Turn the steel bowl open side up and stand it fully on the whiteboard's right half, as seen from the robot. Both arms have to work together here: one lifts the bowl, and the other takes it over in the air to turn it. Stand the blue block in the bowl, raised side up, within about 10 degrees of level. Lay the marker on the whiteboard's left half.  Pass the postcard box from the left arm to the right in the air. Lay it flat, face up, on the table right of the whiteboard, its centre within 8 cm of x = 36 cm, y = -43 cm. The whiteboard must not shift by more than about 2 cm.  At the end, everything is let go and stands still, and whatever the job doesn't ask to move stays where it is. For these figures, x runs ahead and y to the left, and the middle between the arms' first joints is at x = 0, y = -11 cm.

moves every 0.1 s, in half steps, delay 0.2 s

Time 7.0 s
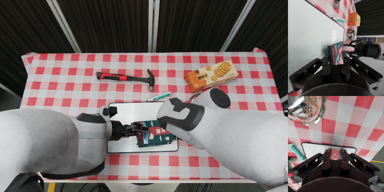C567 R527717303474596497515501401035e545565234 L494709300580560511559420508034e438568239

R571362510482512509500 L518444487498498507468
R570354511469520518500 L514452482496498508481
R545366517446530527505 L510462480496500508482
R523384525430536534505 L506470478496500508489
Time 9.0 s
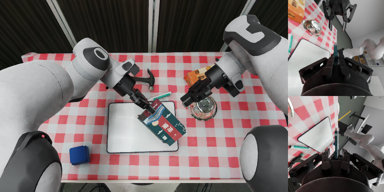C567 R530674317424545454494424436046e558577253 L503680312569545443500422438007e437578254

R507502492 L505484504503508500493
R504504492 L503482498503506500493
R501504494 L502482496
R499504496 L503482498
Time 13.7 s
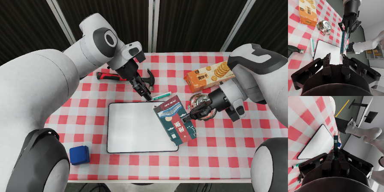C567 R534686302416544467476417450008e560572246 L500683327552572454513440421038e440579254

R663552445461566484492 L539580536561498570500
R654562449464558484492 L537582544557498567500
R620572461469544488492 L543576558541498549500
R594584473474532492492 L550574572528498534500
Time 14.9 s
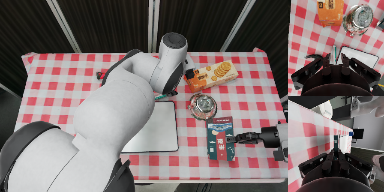C567 R576704288413549503451413500008e575575245 L519705343503600500532499405038e464587252

R506516505496496498492 L495508511500500507500
R506514501494496499492 L499508506
R504510499 L501506502
R503506498
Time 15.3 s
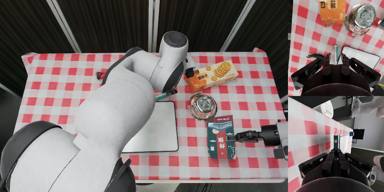C567 R577705289413550502450413499008e575576247 L518705345500600500532500405038e465588252

R502498496
R499494496
R499490496 L497496500
R498490494
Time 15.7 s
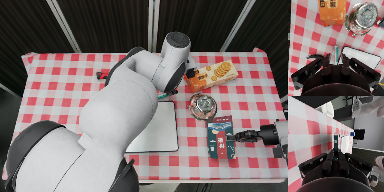C567 R577707290414550501450414501008e575577249 L519706345499600500532500405038e466589253

R498490494
R499490496
R498490497
R499492498
R500492500
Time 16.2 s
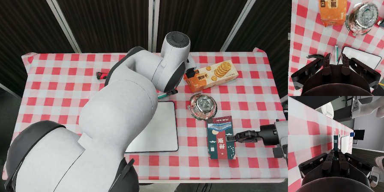C567 R577706289413550500450413501008e575577248 L519706345499600500532501405038e466589253

R502494499
R500496497
hold
hold
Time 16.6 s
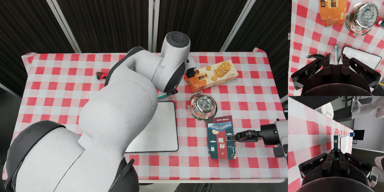C567 R577705289413550500450413500008e575577248 L519706345499600500532501405038e466589253

R499502496
R498502497
R498502497
R496502498
R496502498
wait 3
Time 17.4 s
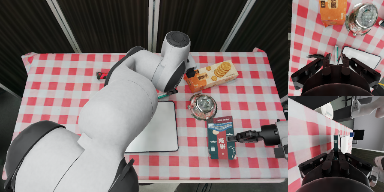C567 R577705289413550500450413501008e575577248 L519706345499600500532501405038e466589253

hold
hold
hold
hold
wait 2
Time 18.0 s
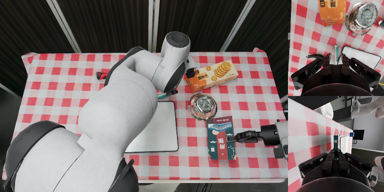C567 R577705289413550500450413501008e575577248 L519706344499600500532500405038e466589253

hold
R501510502 L500512503
R501518502 L498524504
R501536502 L498554507
R503552500 L498582511
R503556500 L501594514
R504552502 L503598515
R508542507502504499514 L506576515
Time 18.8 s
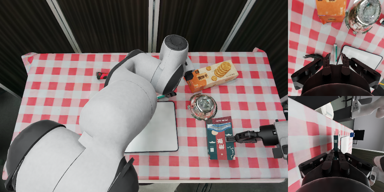C567 R576707288413550499450413501008e575577248 L517710343499600499532499405038e466590253

R510532510503504498513 L509552516
R517528513503504488524 L510530517
R521526515505502479514 L513516521
R524526512504502472518 L511512519
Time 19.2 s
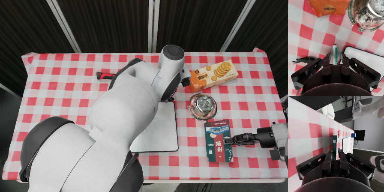C567 R577711287414551499449414502022e576579250 L516720343498600499533499405038e468595256

R520522510504502468508 L511510519
R516516505502502466507 L510510520502500496462
R517512500500502466500 L510510520502500496462
R518506497499502476500 L510510520502500496463
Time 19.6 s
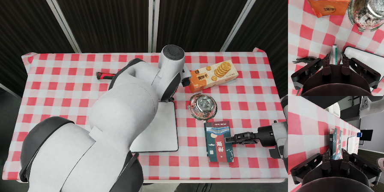C567 R580715289421561500439421500040e574578249 L517720343498600499532499405038e468595256

R518502494497502485500 L509512518503500498477
R531494492497502492500 L510500517503500498486
R546492491495502494500 L512488516503500498486
R547468500495502489500 L497464502500494497486
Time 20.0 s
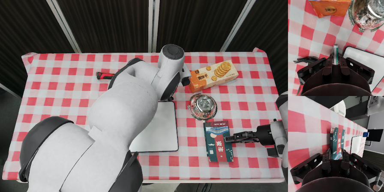C567 R582715290428569501431428499040e571574246 L517720343499600499533500406014e467595256

R541444512495502484500 L482442489500486497490
R508438548496504464515 L444436457499464498490
R478442578496504444515 L406434423499446498490
R435462607496506424528 L376444392497432500490
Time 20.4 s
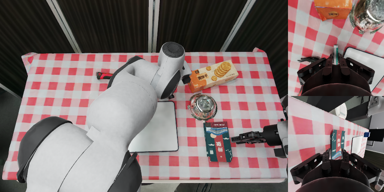C567 R587711290431573501427431500040e570572243 L517717345500600501536501407014e466592255

R400480620495504412516 L363454374499426498490
R382500626497504411527 L360468362499426498490
R385516624497504415514 L362478358500430497490
R426522589499504441512 L405484391500450497490
